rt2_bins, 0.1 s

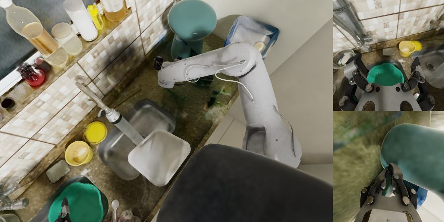R 502 -509 67, 22 -75 -63, 19 -60 78, 0. L 455 351 217, 94 -24 -26, -26 -97 -5, 121. Camera 209 -5 869, 21 -26 -94, -79 -61 0

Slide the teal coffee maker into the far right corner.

0 128 127 129 128 128 128 255 128 128 128 128 128 128 0
